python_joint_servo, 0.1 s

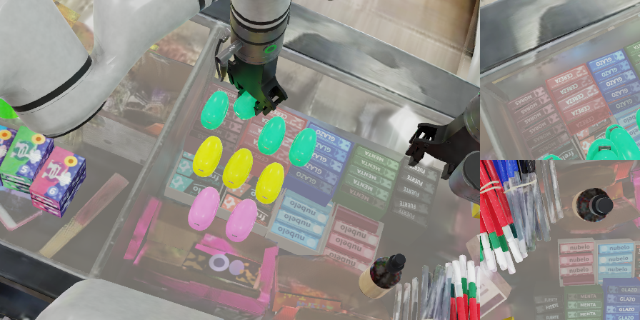R joints 79 73 -102 -56 -112 -107 32, 470 -204 124, 24 1 -97, -1 100 0, 37. L joints -104 -100 89 21 134 92 -185, 497 24 70, 23 -9 -97, -42 -91 -2, 24. Camera 0 -3 709, 53 1 -85, 33 -92 19
right.servo_j([1.373, 1.270, -1.781, -0.973, -1.950, -1.864, 0.551])
right.gripper.move(0.037)
left.servo_j([-1.808, -1.743, 1.552, 0.372, 2.339, 1.612, -3.237])
left.gripper.move(0.024)

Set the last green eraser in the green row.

right.servo_j([1.373, 1.260, -1.780, -0.969, -1.948, -1.869, 0.538])
right.gripper.move(0.038)
left.servo_j([-1.797, -1.748, 1.537, 0.390, 2.356, 1.620, -3.389])
left.gripper.move(0.000)
